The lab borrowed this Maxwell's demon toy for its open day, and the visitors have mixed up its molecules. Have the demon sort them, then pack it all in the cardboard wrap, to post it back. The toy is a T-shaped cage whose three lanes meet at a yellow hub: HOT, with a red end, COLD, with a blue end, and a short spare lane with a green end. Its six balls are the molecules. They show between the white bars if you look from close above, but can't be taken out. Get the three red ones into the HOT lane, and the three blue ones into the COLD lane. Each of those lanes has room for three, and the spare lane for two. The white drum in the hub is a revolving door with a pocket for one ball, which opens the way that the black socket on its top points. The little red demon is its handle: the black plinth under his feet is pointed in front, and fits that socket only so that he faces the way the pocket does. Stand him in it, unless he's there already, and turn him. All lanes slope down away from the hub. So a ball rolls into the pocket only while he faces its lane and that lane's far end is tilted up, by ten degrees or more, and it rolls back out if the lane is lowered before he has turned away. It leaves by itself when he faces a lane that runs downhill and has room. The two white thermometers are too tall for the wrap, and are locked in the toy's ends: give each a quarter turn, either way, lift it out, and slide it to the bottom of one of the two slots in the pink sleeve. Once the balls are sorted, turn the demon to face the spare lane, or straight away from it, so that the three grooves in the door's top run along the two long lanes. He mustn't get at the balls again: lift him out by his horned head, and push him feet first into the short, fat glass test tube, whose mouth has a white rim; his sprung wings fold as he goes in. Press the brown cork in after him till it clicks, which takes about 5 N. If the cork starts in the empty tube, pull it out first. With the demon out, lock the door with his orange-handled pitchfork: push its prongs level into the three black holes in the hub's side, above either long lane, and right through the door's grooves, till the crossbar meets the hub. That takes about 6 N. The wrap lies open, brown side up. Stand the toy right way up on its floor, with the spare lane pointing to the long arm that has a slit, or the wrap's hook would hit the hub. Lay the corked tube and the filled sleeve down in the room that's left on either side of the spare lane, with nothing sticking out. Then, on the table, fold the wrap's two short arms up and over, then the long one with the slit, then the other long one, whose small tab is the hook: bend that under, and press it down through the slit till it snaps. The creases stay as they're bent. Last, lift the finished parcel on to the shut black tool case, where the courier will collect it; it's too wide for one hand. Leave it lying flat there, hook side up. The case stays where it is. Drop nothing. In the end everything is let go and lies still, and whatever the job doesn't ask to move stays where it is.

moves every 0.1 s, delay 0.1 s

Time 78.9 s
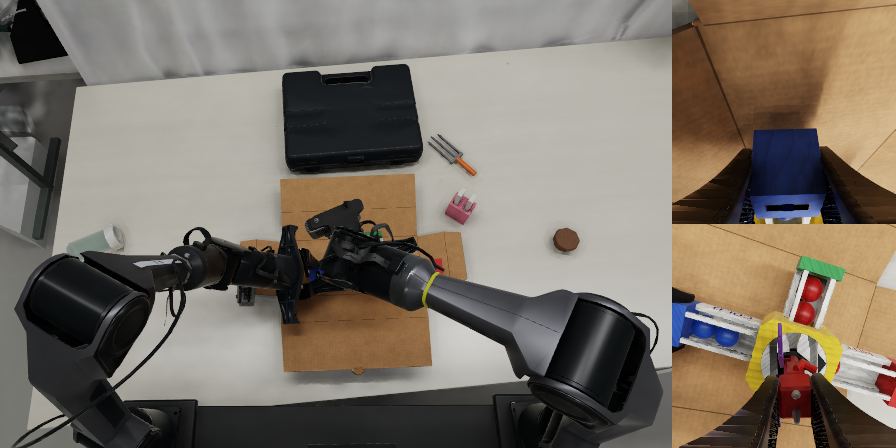C566 R509686314512596525586478547017 L490709317560579510497489599032

R492507500495446502490 L485499508503508511490
R492506500496446502490 L486498509504508511490
R494504500497444500490 L489497508503507509490
R495501501498443498490 L491497508503506506490
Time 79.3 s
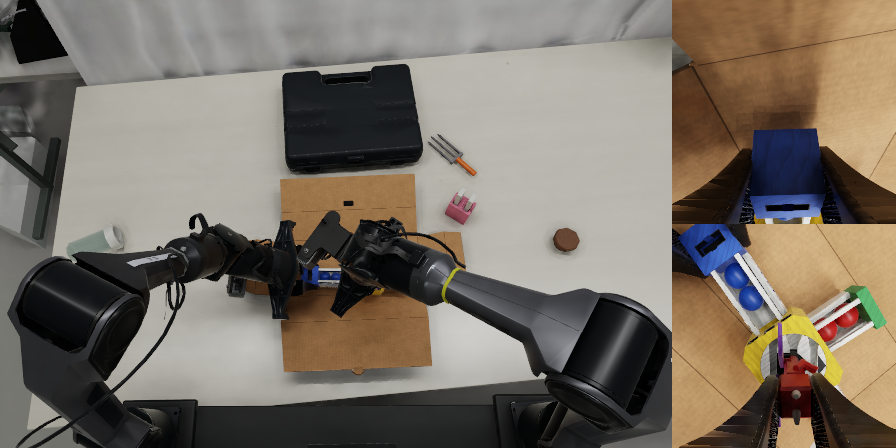C566 R507689313497598520543483589017 L485709318552585507506488599032

R497499501498442496490 L495497507503505503490
R498499500499442494490 L497497506503504502490
R498498500499443492490 L498497507503505501490
R498498499499444491490 L499497507503506500490
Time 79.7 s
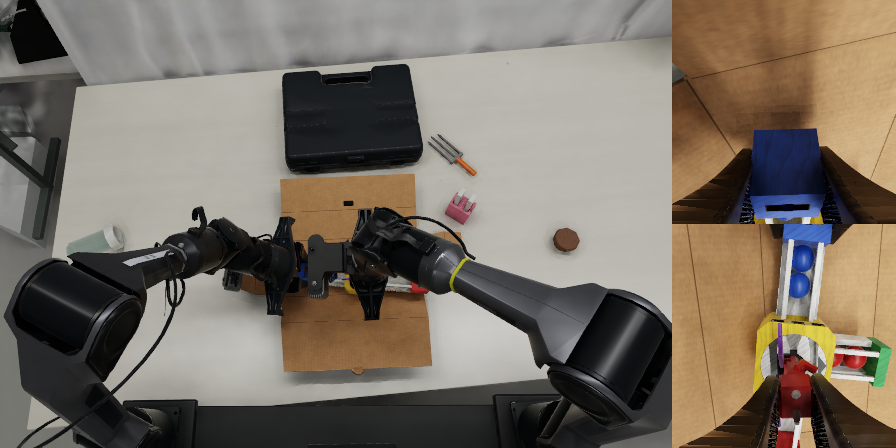C566 R506689313493599513480485597017 L484709319550586507509487599032

R499498498498445490490 L499497507503508500490
R499498498498446490490 L499498506503509500490
R499499497497447489490 L500498506503510500490
R499500496497447489490 L500499505503510500490
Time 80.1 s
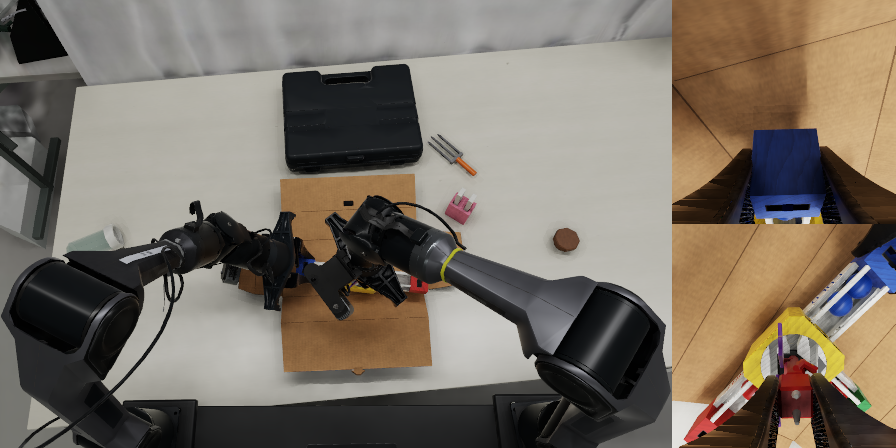C566 R506687313498600509427492568017 L484707321551586506514485598032

R499500496497454490490 L500500504502509500490
R499500497497460492490 L500500504502507500490
R500501499498475495490 L500500503502505500490
R500501500499486497490 L501501502501504501490
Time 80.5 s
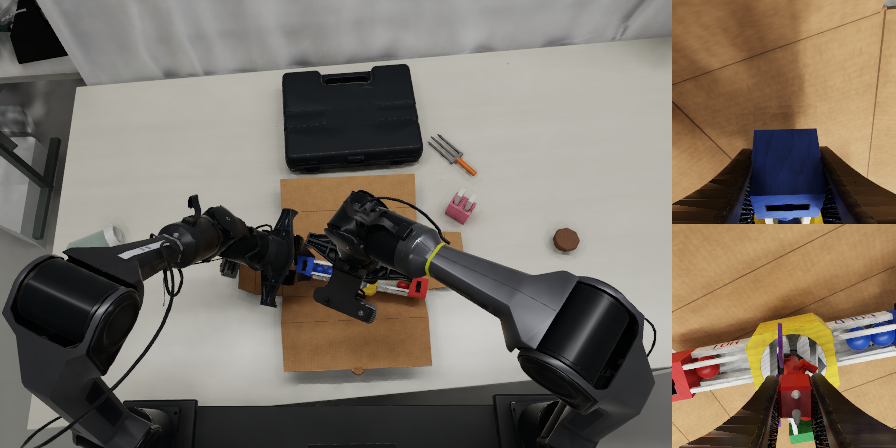C566 R505687312504600506404502529017 L484707322552585504520483597032

R500501500500494499490 L501501502501503501490
L500501502
L500502502
L500501502
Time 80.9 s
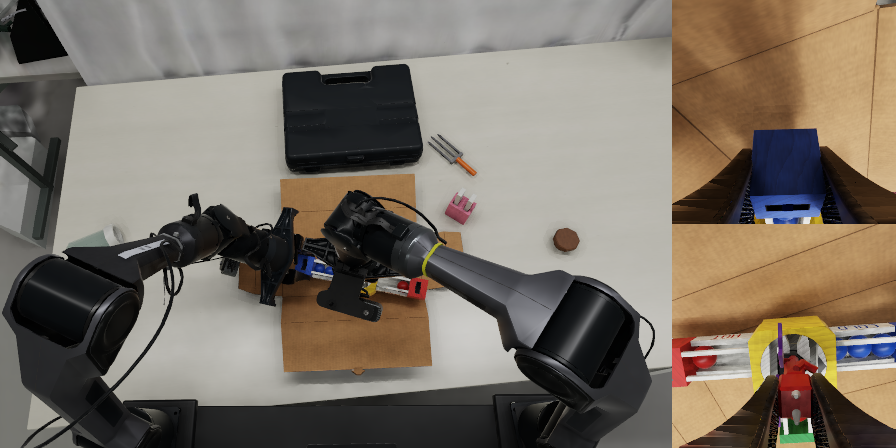C566 R505687312504600506404503526017 L484707322552585504521483596032

hold
hold
hold
hold
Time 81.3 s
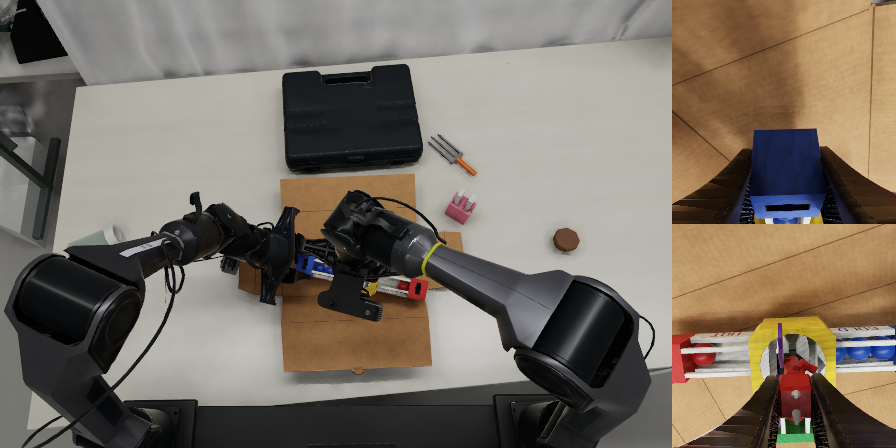C566 R505687312505600506403503525017 L484707322552586504522483596032

R500501500500515503490
R500501500501530506490 L499501500
R501502500503545510490 L499501499501497500490
R502501501504552513490 L499500498502495501490
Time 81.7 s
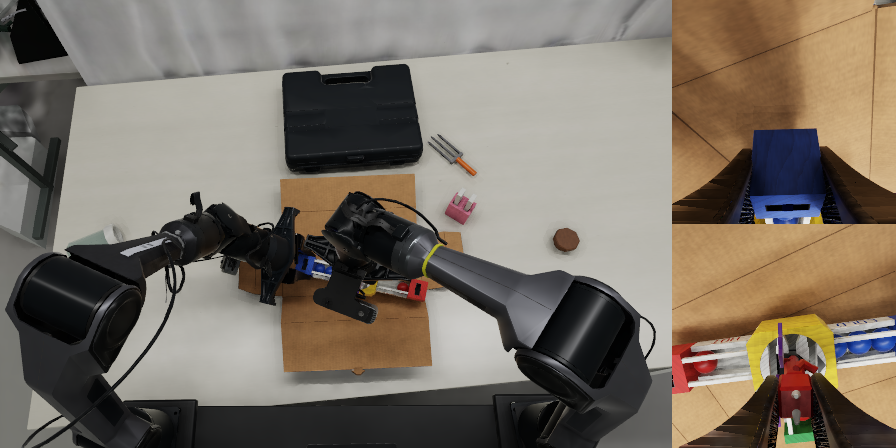C566 R505688312502600507411499545017 L484707322551586503523483596032

R502501501505555515490 L498500498503492501490
R502501502504555515490 L498499498503491502490
R502500503504555516490 L498498499503490501490
R502499504504555516490 L497498500503489501490
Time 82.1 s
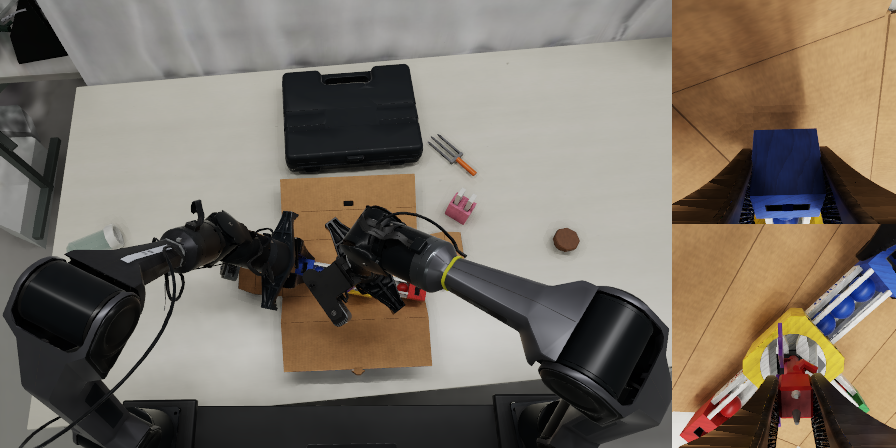C566 R505689312494599514453485587017 L484708321549587508518481596032

R502498504504551516490 L497497500503489501490
R502498504503547515490 L498496500503490501490
R502498503502530510490 L498497500502493501490
R501497502502516506490 L498497501501495500490
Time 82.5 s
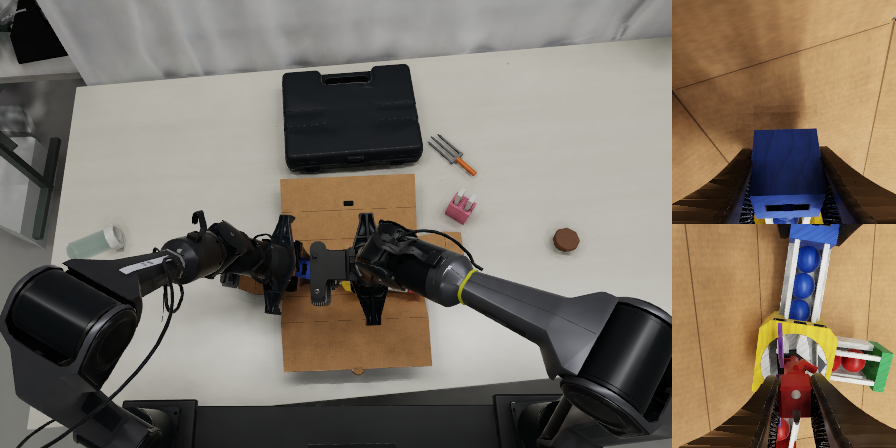C566 R506689313489597522505479598017 L483708321547587514511479597032

R501497502502506502490 L498497501501496500490
R500497501501502501490 L498497501501497500490
R500497501 L498497501501497500490
R501497501 L499498501
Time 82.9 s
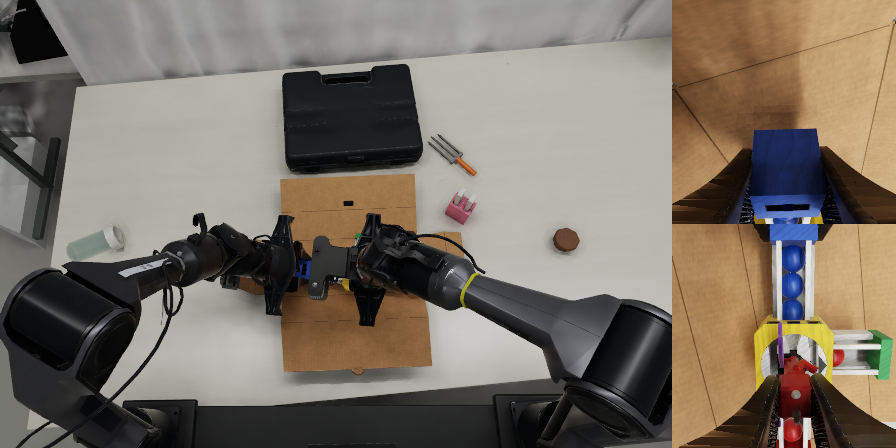C566 R506689313488597523508478597017 L483708321547587515510478597032

R501498501 L499498502
hold
hold
hold
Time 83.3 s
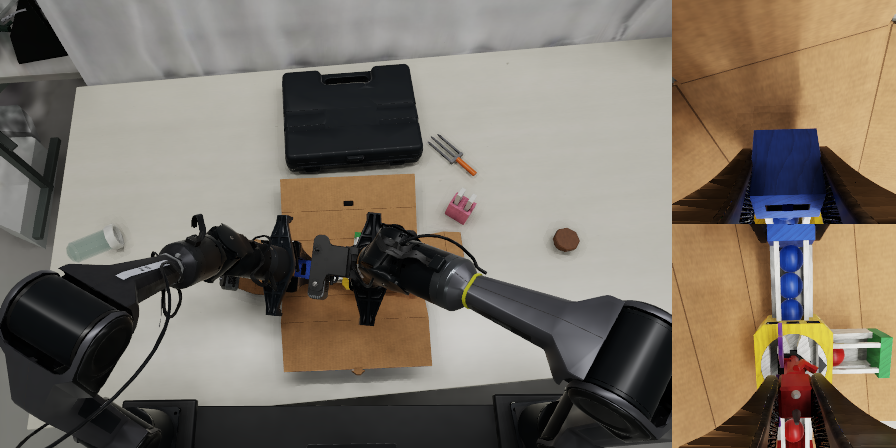C566 R506688313488596523509478597017 L483707321547587515509478597032

hold
R501500500500515504490 L500500500
R501500500499530508490 L500500500499500500490
R501500501496545511490 L499500499497499501490
R501500502494552513490 L499499498495499502490
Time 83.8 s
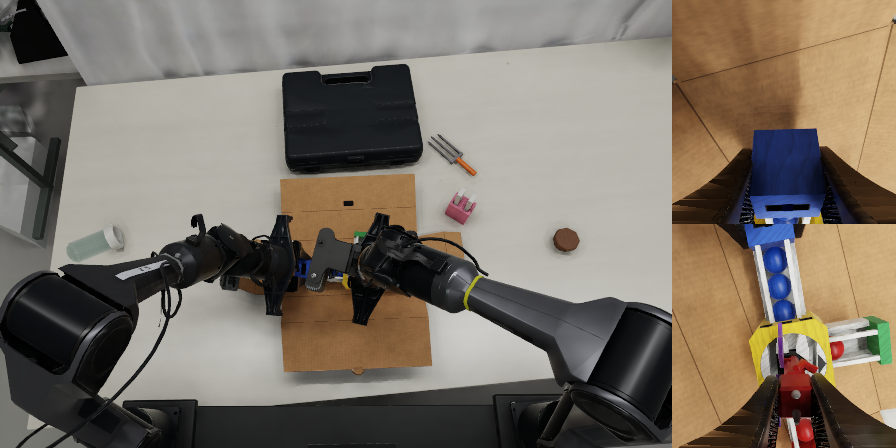C566 R506688314488596526536480591017 L483707320547587515507479598032

R501499502492556514490 L499498498493499503490
R501499503490557513490 L500497498493500503490
R502499503489558511490 L500497498492500503490
R501500503488558511490 L499498498492500503490
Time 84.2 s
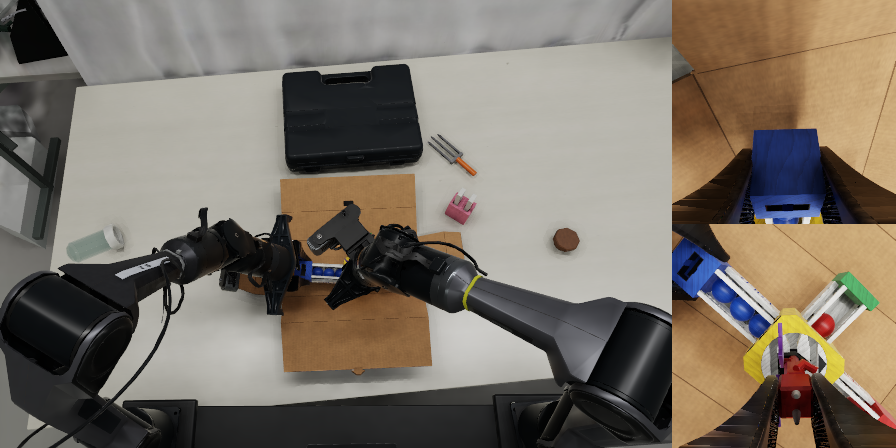C566 R507687315490596526585495553017 L483706320544589509505487599032

R500501502489555509490 L499499497493500503490
R500501501489551508490 L499500497493500503490
R500502500492533504490 L499501498495501502490
R500502499495517502490 L499502499497501501490
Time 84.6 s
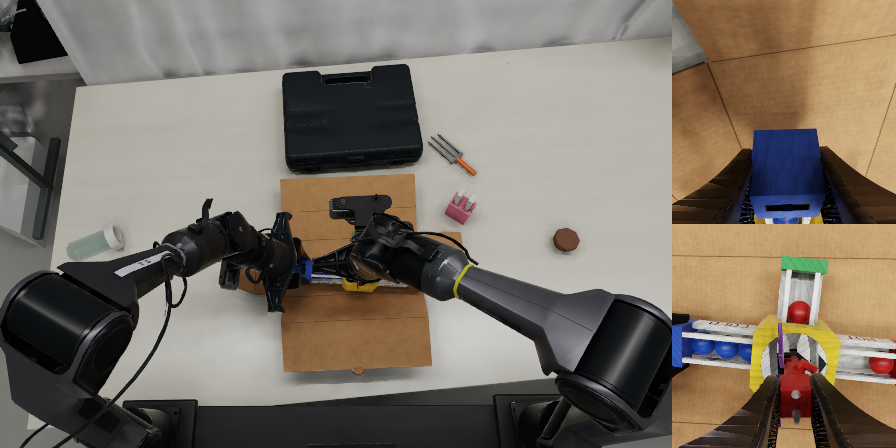C566 R507687316494598521600506499017 L483705319542591504504494600032

R499502499497505500490 L499503500
R499503499 L499503500
R499503499 L499503500
R499502499 L499502500
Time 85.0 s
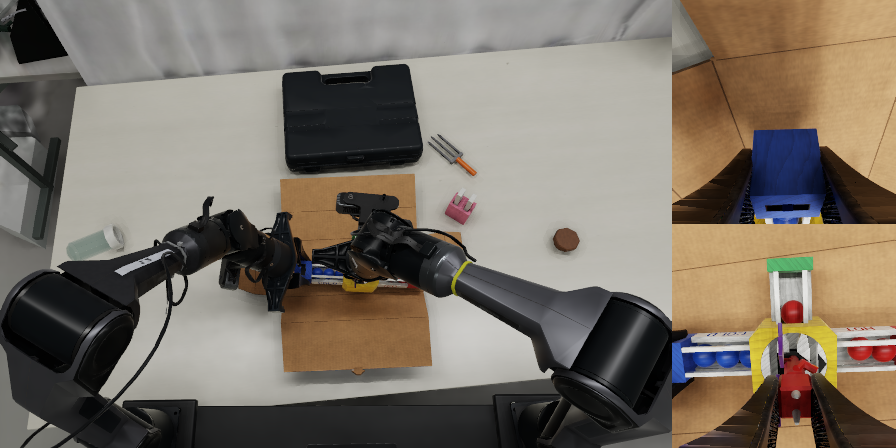C566 R507687316495598520600506495017 L483705318542591503504495600032

hold
hold
hold
hold
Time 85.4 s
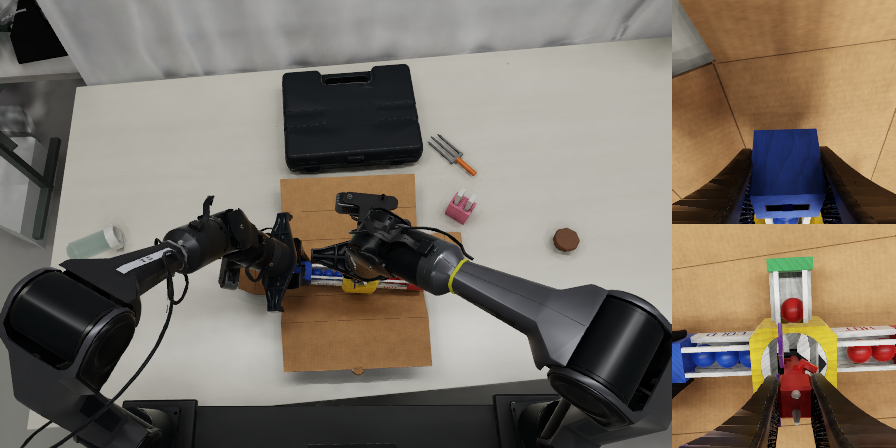C566 R507687316495598519600506494017 L483706318542591502505495600032

hold
hold
hold
hold
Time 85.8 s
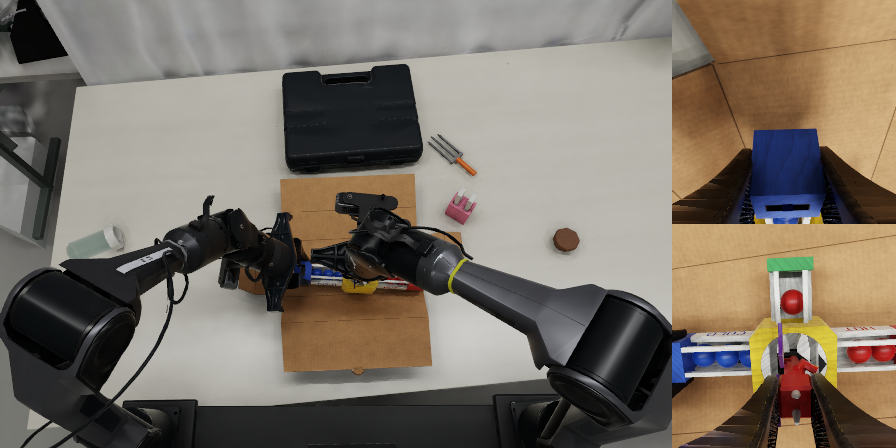C566 R507687316495598519600506494017 L483706318542591502505495600032

hold
hold
hold
R500500500502485499490 L500500501
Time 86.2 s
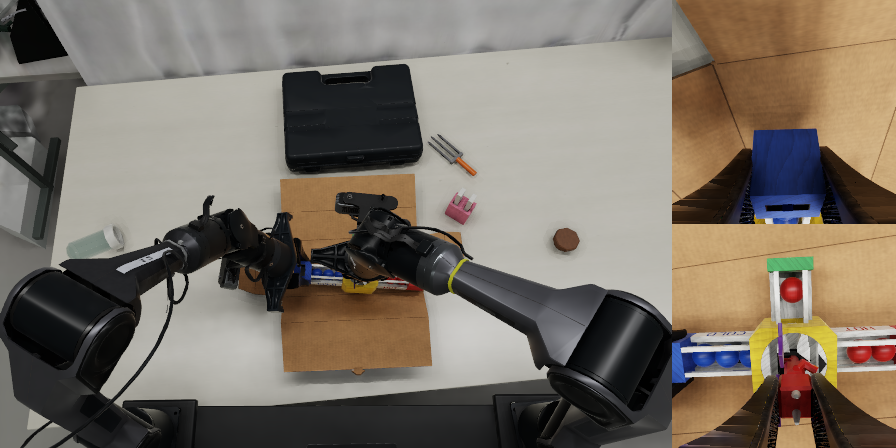C566 R507687316495598519600506494017 L483706318542591502505495600032

R500500500503470497490
R500501499506454495490 L501501502503501499490
R499501498509446493490 L501502503506501498490
R499501497511442492490 L501502503507502498490
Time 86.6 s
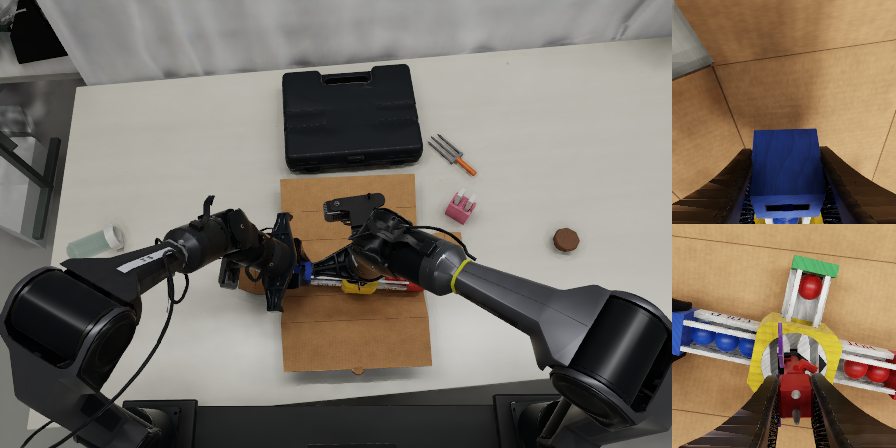C566 R507688315492598520594501534017 L483706319542591503507493600032

R499502497512441490490 L501503502508501497490
R499501497512440489490 L501502502508501497490
R499501497512439487490 L501502501508500497490
R499500498511443487490 L501500502508500497490
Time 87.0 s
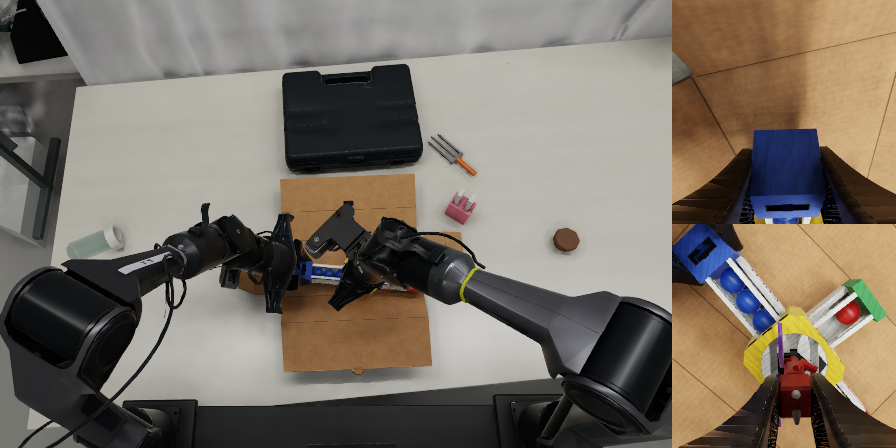C566 R506689314488597522554488583017 L483707320545589509509485598032

R500499498510448487490 L501500501507500497490
R500498498507466492490 L501499501504500498490
R500498499504482496490 L501498499
R500498499502493499490 L500498498
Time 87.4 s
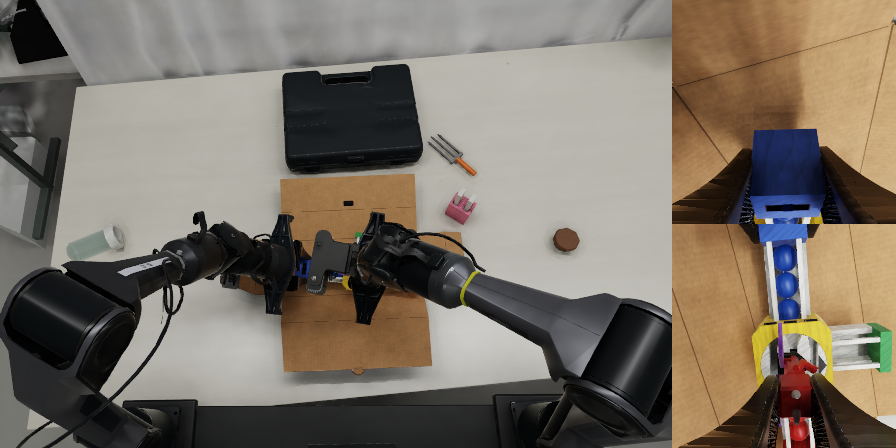C566 R506689314488597523513479597017 L483708321547587514510479597032

R500498500502497500490 L500498498
R500498500502498500490 L500498498
L500498498
hold
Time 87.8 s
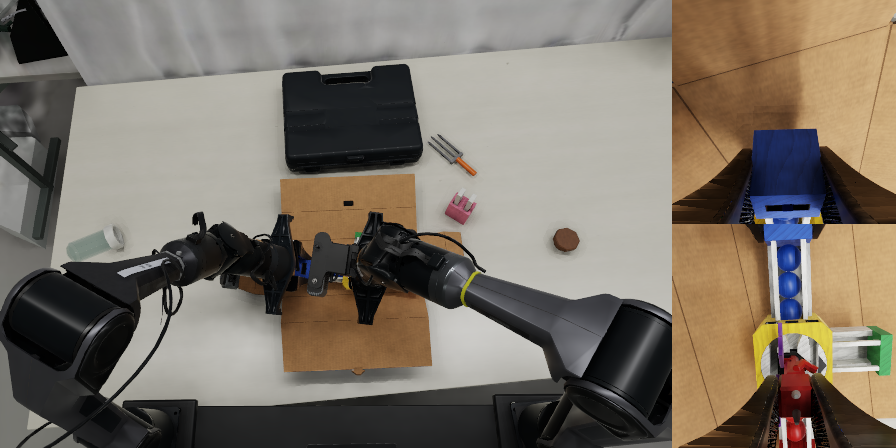C566 R506688313488597523511478597017 L483707321547587514509479597032

hold
hold
hold
hold
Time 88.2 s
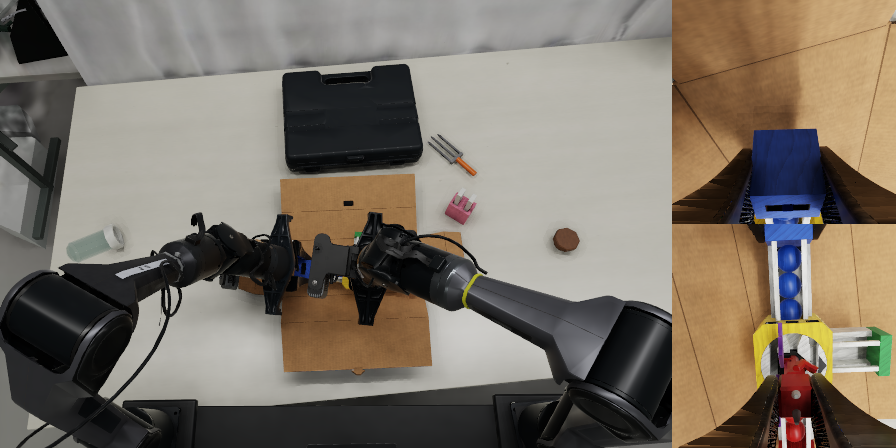C566 R506688313488596524511477597017 L483707321547587515509479597032

hold
R501501500499514504490
R501500500499529508490
R501500501496545512490 L500500499497499501490
R501499502493554514490 L500499498495498502490
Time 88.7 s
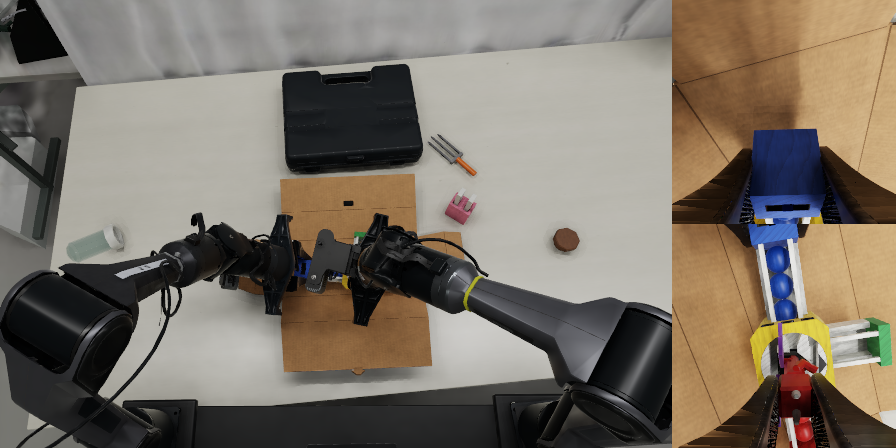C566 R506688314488596526534479592017 L483707320547587514508480598032

R501499503491558514490 L499498498493498503490
R502498504490559514490 L500497498493499503490
R502498504489560512490 L500496499493500503490
R502499504488561511490 L500497499493500503490
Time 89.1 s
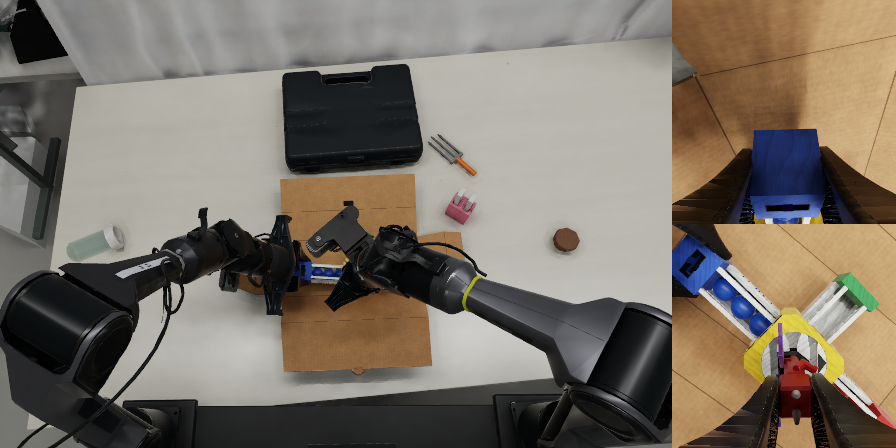C566 R506687315490596526583494555017 L483707319544589509505488599032

R501500503488557510490 L500497499493500502490
R501501503488553508490 L500498498493500502490
R500502501491535505490 L500500499495500502490
R500502500494519502490 L499501500497501502490
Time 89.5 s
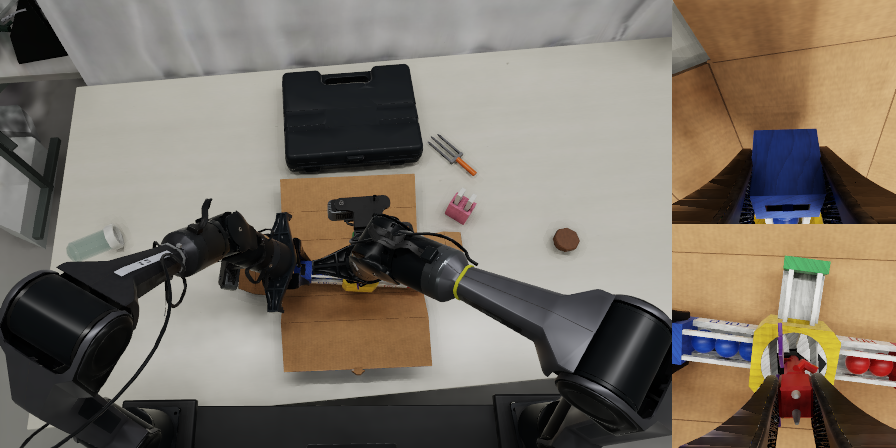C566 R507687316494598521600505501017 L483705319542591504503494600032

R500502500497508501490 L500502500
R500502500498504500490 L500502501
R500502500498503500490 L500502501
R500502500498503500490 L500502501
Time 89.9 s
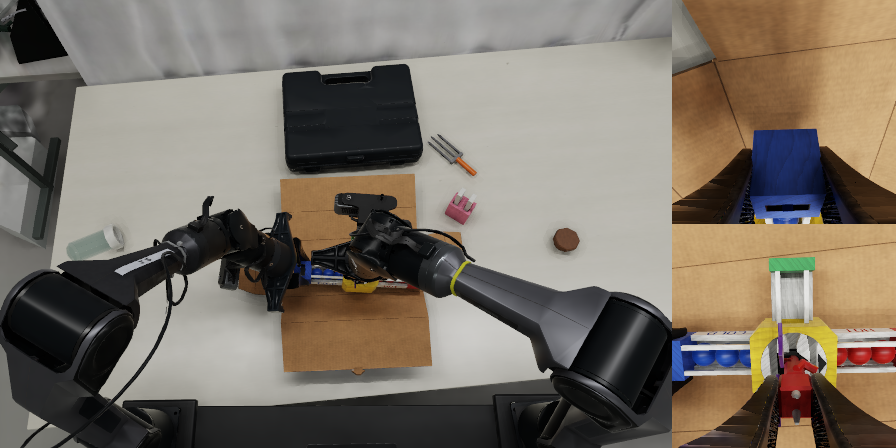C566 R507687316495598520600506497017 L483705319541591503504495600032

hold
hold
hold
hold
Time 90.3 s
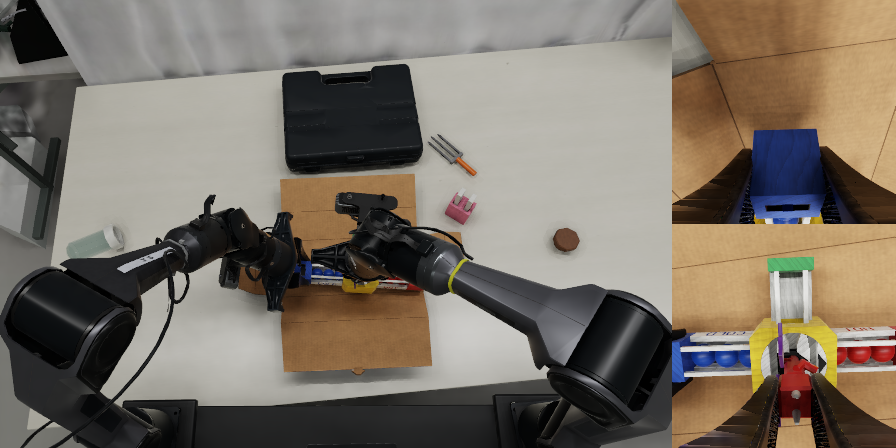C566 R507687316495598519600506495017 L483706319541591502505496600032

hold
R499500500501485499490
R499500500502469498490
R498501501502451496490 L499503500499499498490
R497502502502441495490 L499504500499498497490
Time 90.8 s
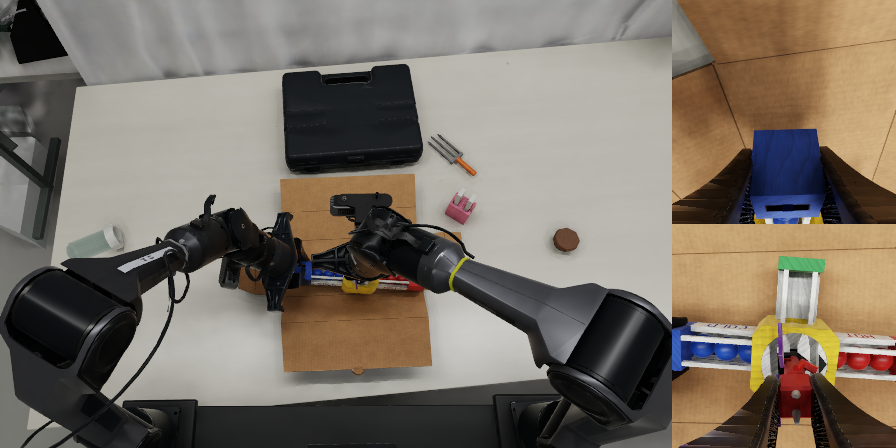C566 R507688316493598517598504519017 L483706319541591502505496600032

R497502502502437494490 L498505499498497497490
R496503502502435494490 L498506498497496497490
R495503502501434495490 L497506497496496497490
R495503501500434495490 L498507496496497496490
